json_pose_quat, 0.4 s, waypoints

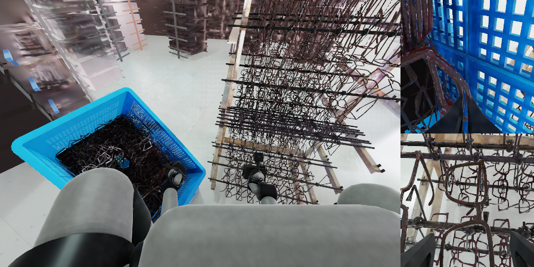R 465 -218 567, 80 -10 -59, -13 -99 -1, 60. L 510 191 506, 80 3 -60, 41 -76 50, 4. Base. Camera 66 60 1238, 70 0 -72, 0 -100 0
{"right": {"position": [0.465, -0.218, 0.567], "rotation": [0.023, 0.890, -0.059, 0.452], "gripper": 0.060}, "left": {"position": [0.510, 0.191, 0.506], "rotation": [0.142, 0.838, 0.315, 0.421], "gripper": 0.004}, "base": [0.000, 0.000, 0.000]}

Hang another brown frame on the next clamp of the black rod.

{"right": {"position": [0.385, -0.186, 0.610], "rotation": [-0.173, 0.874, 0.018, 0.454]}, "left": {"position": [0.452, 0.119, 0.634], "rotation": [0.305, 0.832, 0.247, 0.391], "gripper": 0.000}}
